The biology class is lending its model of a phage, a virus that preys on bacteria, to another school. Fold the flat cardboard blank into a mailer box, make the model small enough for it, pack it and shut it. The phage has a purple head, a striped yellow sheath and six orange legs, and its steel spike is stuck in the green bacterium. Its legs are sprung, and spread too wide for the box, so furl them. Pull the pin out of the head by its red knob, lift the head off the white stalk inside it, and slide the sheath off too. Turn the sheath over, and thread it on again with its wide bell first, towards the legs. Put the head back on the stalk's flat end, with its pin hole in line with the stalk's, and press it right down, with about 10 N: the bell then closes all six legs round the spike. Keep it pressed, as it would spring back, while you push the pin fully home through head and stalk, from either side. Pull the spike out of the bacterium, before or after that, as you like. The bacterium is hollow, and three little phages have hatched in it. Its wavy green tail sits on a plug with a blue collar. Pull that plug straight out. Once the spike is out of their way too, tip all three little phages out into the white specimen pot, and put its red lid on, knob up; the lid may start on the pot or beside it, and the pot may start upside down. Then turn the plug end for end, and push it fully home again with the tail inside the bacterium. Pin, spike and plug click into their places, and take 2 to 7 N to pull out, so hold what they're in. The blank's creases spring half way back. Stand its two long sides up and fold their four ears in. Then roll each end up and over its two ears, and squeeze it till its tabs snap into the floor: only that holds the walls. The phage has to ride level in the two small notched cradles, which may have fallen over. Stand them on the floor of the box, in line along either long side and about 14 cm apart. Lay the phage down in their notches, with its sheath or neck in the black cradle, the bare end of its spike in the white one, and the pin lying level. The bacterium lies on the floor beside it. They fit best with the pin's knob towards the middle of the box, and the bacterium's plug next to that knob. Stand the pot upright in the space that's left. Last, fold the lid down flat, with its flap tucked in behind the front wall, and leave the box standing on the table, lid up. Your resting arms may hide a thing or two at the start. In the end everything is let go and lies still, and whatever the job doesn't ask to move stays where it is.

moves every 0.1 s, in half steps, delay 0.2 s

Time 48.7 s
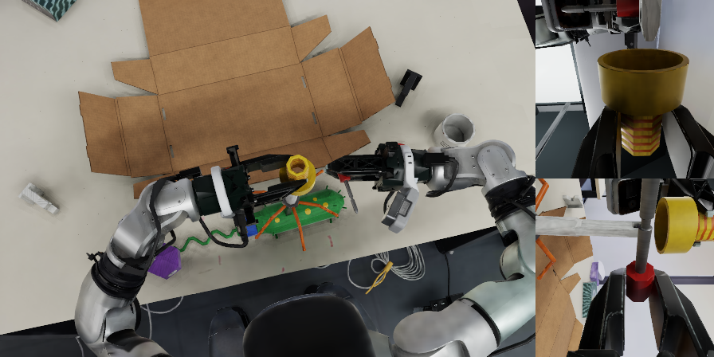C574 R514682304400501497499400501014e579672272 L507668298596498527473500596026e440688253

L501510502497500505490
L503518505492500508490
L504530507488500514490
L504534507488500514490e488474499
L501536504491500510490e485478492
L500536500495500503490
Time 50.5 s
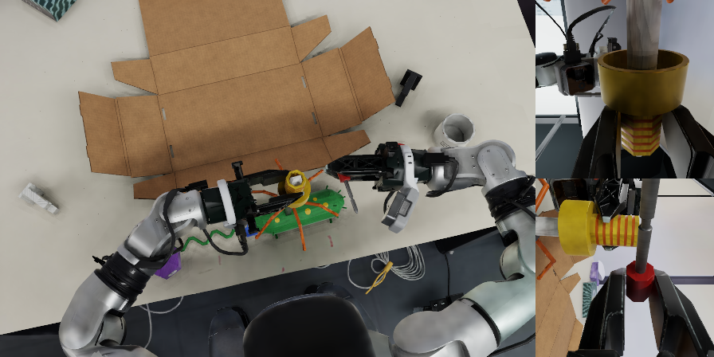C574 R514682304400501497499400501014e579672272 L507689299596506527472504596026e437686249

L500520498e497486503
L500520498e497486505
L499522498
L500518498
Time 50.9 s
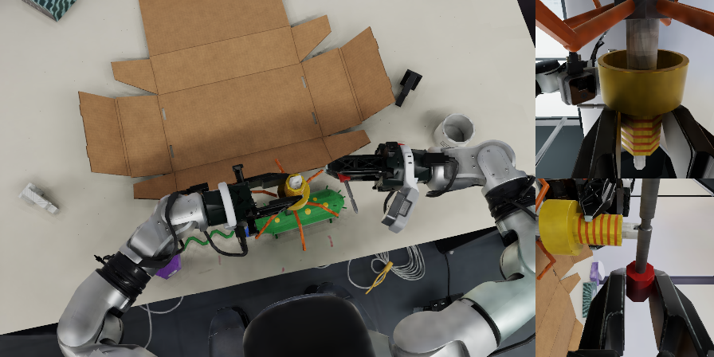C574 R514682304400501497499400501014e579672272 L507692299596507527473502596026e436685249

L500508498
L500506498e499494504
L501506496e500492502
L500504498
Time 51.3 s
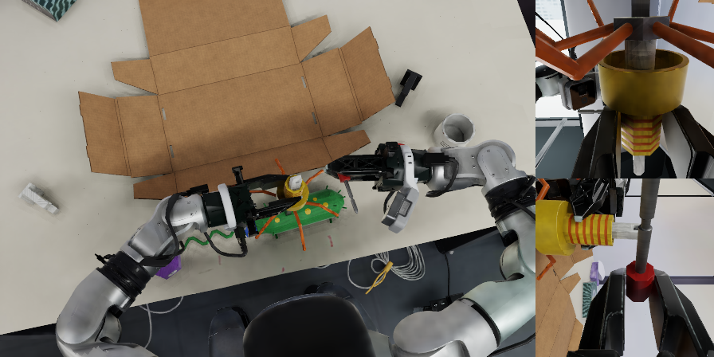C574 R514682304400501497499400501014e579672272 L507694299596507527473502596026e436684250

hold
hold
hold
L500502498498500500519
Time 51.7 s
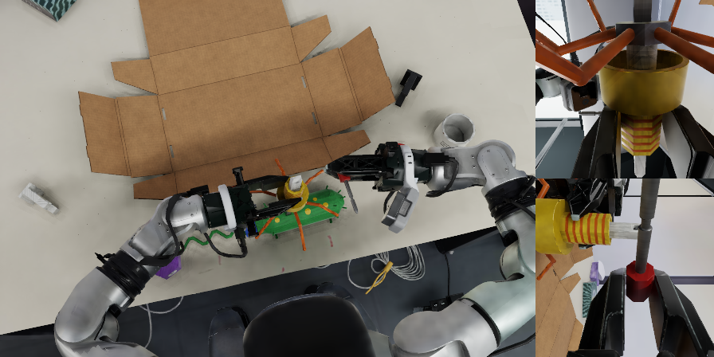C574 R514682304400501497499400501014e579672272 L507694299596507527473502596026e436683250

L500502500498500500519
L500500500500500500515
hold
hold
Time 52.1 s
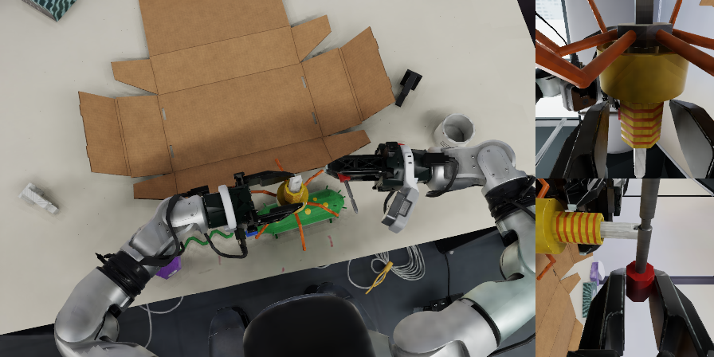C574 R514682304400501497499400501014e579672272 L507695298596507527473503596042e436683250

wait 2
L471498491
L440496483
L431494478489494493527
L441490479479488486527
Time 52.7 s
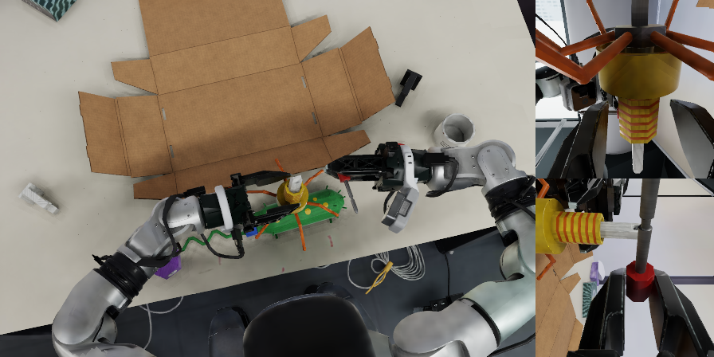C574 R514682304400501497499400501014e579672272 L503695298596508528472503596043e435682248

L454492484458474477515e478472455
L466496489444466469500e480472456
L472506489433462464500
L471510491429460463500
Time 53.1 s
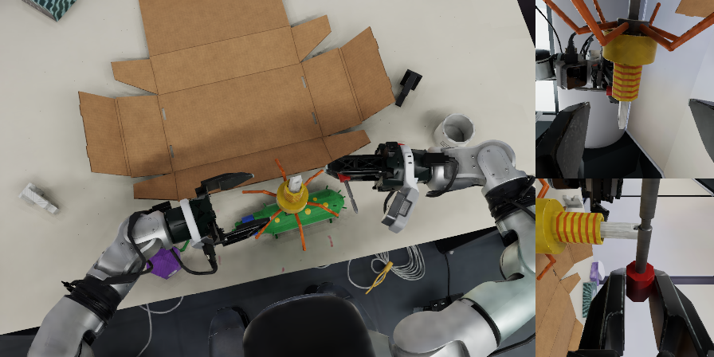C574 R514682304400501497499400501014e579672272 L492694295592506538462520590069e430678239

L470512488428460465500
L469512486426460465500
L467514483426462465500
L466516481426464465500
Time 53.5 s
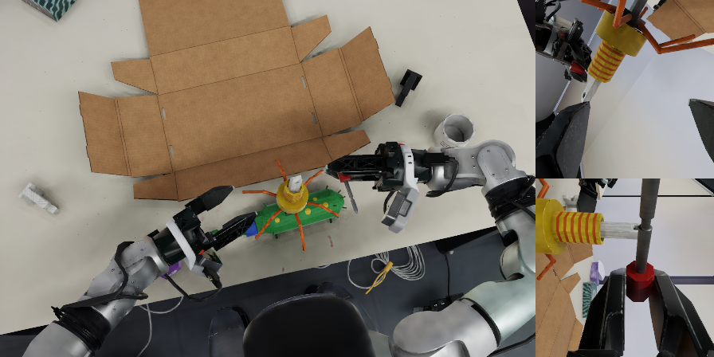C574 R514682304400501497499400501014e579672272 L486695295581508559449560562069e428673232

L462520480424464464500
L460520478425464462500
L459522475424466460500
L457522473424468460500
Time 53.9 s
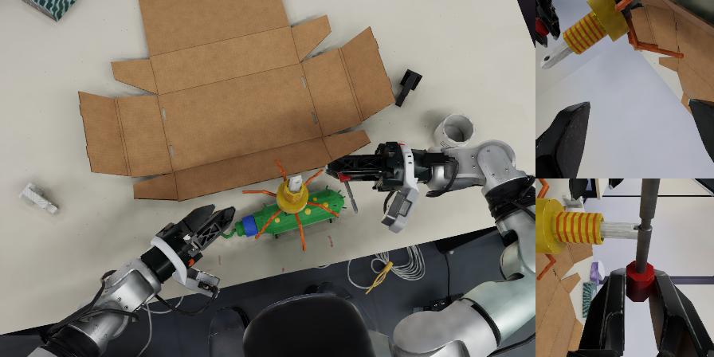C574 R514682304400501497499400501014e579672272 L478696293567521571454587518069e428666225

L454524470424472458500
L446526468424472458500
L441528462425474456500
L436530459425476452500
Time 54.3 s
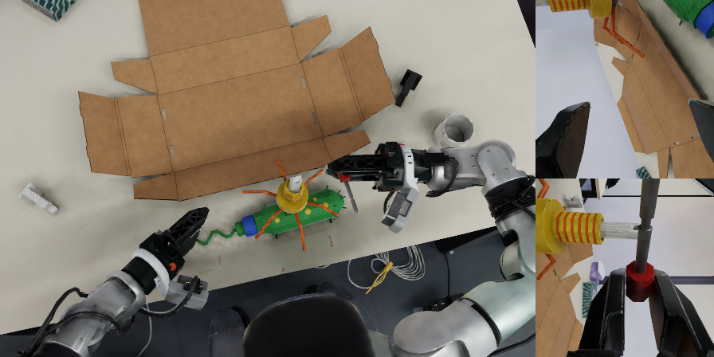C574 R514682304400501497499400501014e579672272 L470700289560539570475592470069e430660220

L429534453429480447500
L425538448431482445500
L425540446437484439500
L423542447444482434500
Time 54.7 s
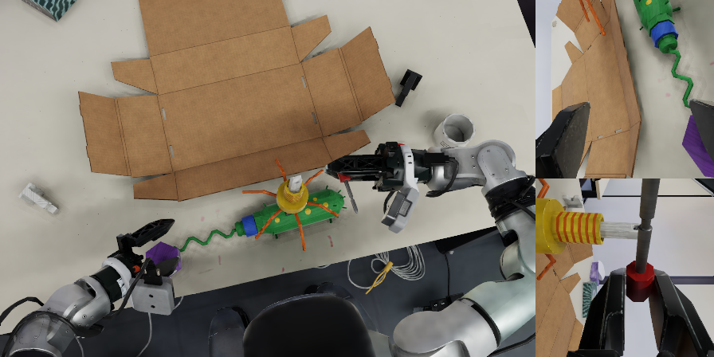C574 R514682304400501497499400501014e579672272 L459706282564551557505572431069e430660219

L433542456451476434500
L439540466454468439500
L457528481460466455500
L473524491463466466500e502516486
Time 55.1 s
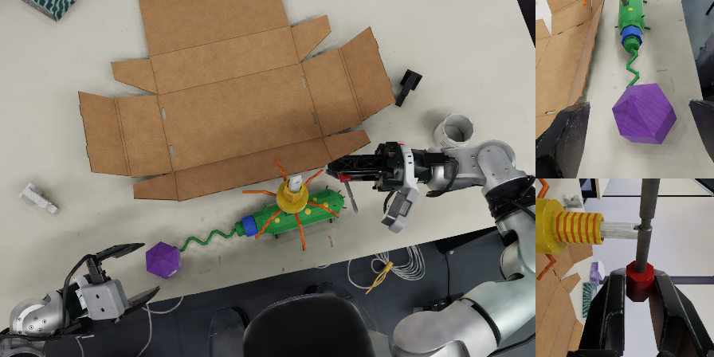C574 R514682304400501497499400501014e579672272 L449714273578541547534535413069e428670223

L485518492469474478500e500502484
L493514496476480481500
L493506502485486488500
L493510496487490493500
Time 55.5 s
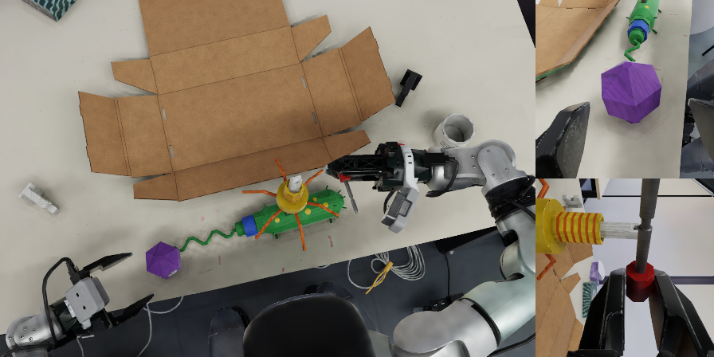C574 R514682304400501497499400501014e579672272 L445719272578534553554508416069e428674222

L494508492491494496500
L494508490494496499500
L496506491
L496506493
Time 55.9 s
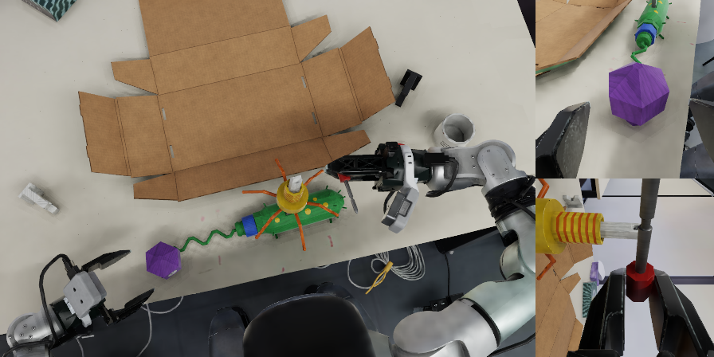C574 R514682304400501497499400501014e579672272 L444719273577533555558502418069e428674222

L496506493
L496506493
L497504495
hold
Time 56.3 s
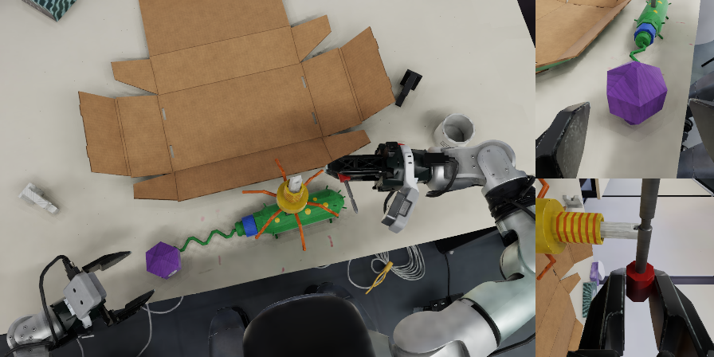C574 R514682304400501497499400501014e579672272 L445719272577533555558500419069e428674222

hold
hold
L517516515500494502500
L536534530500490502500
L550536531
